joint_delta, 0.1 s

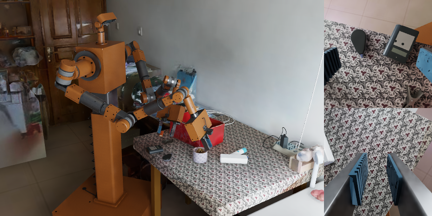R joints 156 -90 -83 -55 -3 96 4, 720 -296 175, 43 4 -90, -13 -99 -10, 21. L joints -121 -116 131 -83 -26 102 55, 435 -101 120, -8 -49 -87, -92 37 -12, 88. Camera 995 -1672 873, -33 88 -34, 94 35 0

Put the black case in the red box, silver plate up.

R511501502514499503499501 L473477600597489493533500
